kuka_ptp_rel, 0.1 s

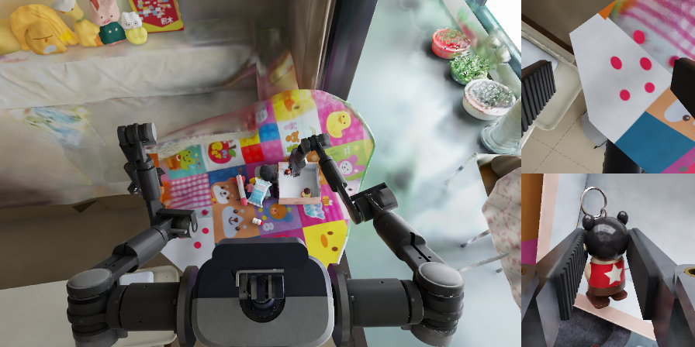R joints -41 95 69 -37 13 71 90, 667 -138 74, 22 9 -97, -93 -27 -24, 28. L joints -130 -104 90 -102 24 145 -33, 457 430 312, -6 6 -100, 67 -73 -8, 74. Camera -98 -9 1417, 49 1 -87, -1 -100 -2

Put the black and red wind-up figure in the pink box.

R: PTP_REL {A1 0.15, A2 0.28, A3 0.35, A4 1.69, A5 -0.25, A6 -1.40, A7 -0.39}
R: GRIP(0.0)
